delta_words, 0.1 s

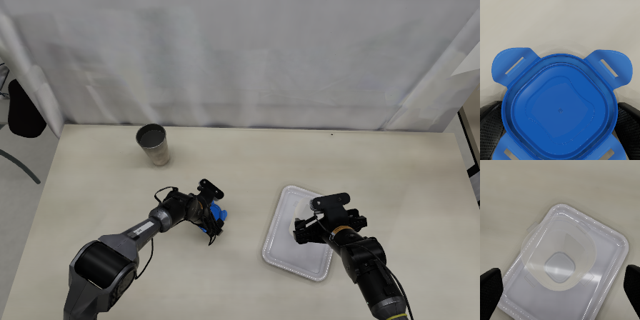R 196 779 258, -12 80 59, 98 0 20, 99. L -95 978 329, 19 96 19, 73 -1 -68, 88. Camera 992, 0 88 47, 100 -1 0

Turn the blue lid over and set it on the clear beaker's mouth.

R right 0 open 1 L up 3 tipaway 0 close 6
